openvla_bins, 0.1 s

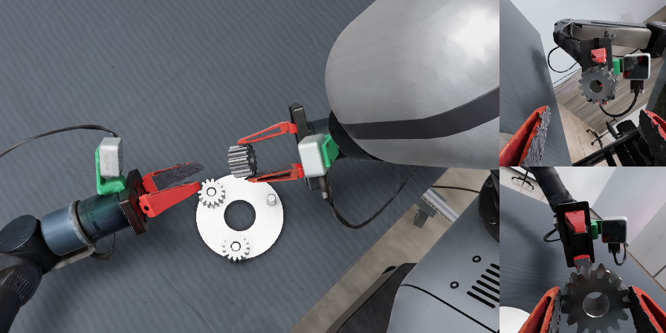R 2 -10 669, -97 25 -1, -24 -94 -22, 42. L -80 17 678, 92 -39 -3, 11 32 -94, 66. Camera 805, 0 -31 -95

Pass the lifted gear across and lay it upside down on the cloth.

126 126 125 128 117 132 78 129 125 125 124 140 126 186
